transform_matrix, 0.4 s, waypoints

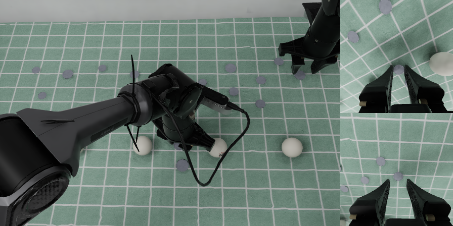R 466 -283 39, 5 0 -100, 2 -100 0, 38. L 301 -5 14, 4 -1 -100, -50 -86 -1, 24. Camera 10 -13 689, 47 4 -88, 0 -100 -4
right matrix: 0.999 0.015 0.045 0.466 0.015 -1.000 -0.004 -0.283 0.045 0.005 -0.999 0.039; gripper: 0.038
left matrix: 0.863 -0.503 0.039 0.301 -0.503 -0.864 -0.015 -0.005 0.041 -0.007 -0.999 0.014; gripper: 0.024

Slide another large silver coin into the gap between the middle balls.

right matrix: 0.998 0.008 0.054 0.468 0.008 -1.000 -0.003 -0.282 0.054 0.003 -0.999 0.030; gripper: 0.039
left matrix: 0.855 -0.517 0.032 0.292 -0.518 -0.856 0.001 -0.010 0.027 -0.017 -1.000 0.012; gripper: 0.018
